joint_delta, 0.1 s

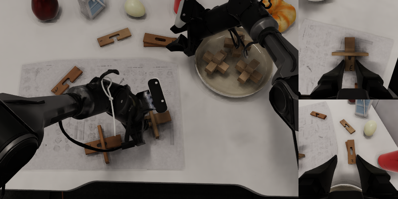R joints 17 143 -117 47 57 -84, 489 -26 62, 8 67 -74, 98 -20 -8, 50. L joints -42 110 -56 -19 26 50, 268 47 28, 8 -28 -96, -95 -31 1, 27. Camera -1 26 859, 37 0 -93, 4 -100 1

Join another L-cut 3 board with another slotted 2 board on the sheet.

R504518468491485482499 L500500500500500500489
